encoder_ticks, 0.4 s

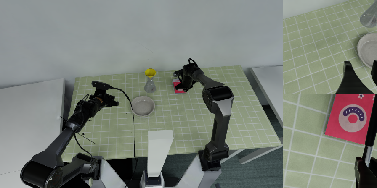R joints 10 116 -86 -8 59 -3, 417 -262 65, 11 -11 -99, 25 -96 14, 9. L joints -21 61 -44 0 30 0, 293 184 219, 68 -25 -69, -36 -93 -1, 29. Camera -187 35 930, 57 -1 -82, -6 -100 -3
2160,3368,1074,1958,2715,2015,9,1807,2745,1543,2051,2386,2045,29

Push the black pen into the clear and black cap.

2168,3452,1004,1952,2776,2040,3,1807,2745,1543,2051,2386,2045,30
